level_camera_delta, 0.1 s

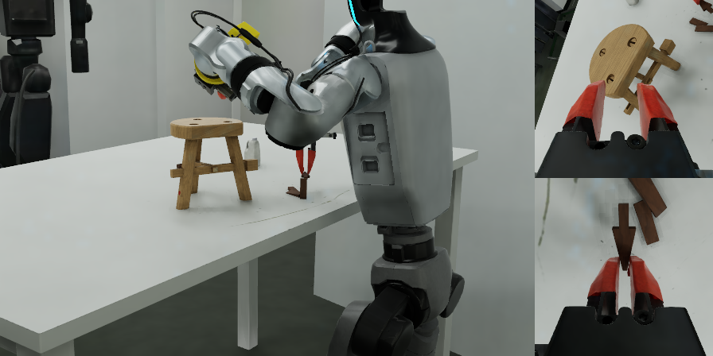R 80 308 1409, -1 100 -3, -100 -1 4, 6. L -81 123 1198, -1 45 89, 76 58 -28, 26. Camera 352, 0 23 97, 100 -1 0

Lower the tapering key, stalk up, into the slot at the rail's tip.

R494428490476503508494 L511504513521506478501
